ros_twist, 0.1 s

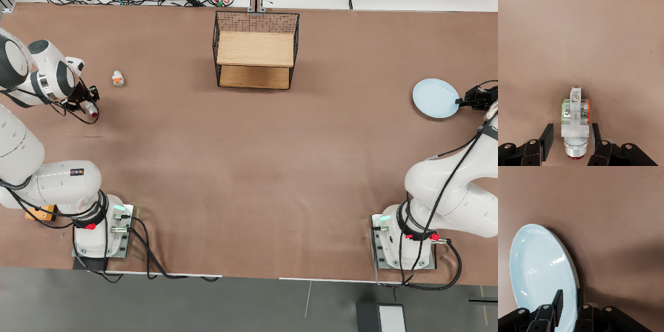R 494 -823 32, 21 61 -76, -25 -72 -65, 21. L 421 664 32, 1 0 -100, 53 -85 1, 49. Camera -244 -14 1179, 36 2 -93, 4 -100 -1

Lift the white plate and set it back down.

right_twist: {linear: {x: 0.001, y: -0.003, z: 0.004}, angular: {x: 0.00, y: 0.00, z: 0.00}}
right_gripper: {position: 0.021}
left_twist: {linear: {x: 0.000, y: 0.000, z: 0.000}, angular: {x: 0.00, y: 0.00, z: 0.00}}
left_gripper: {position: 0.049}
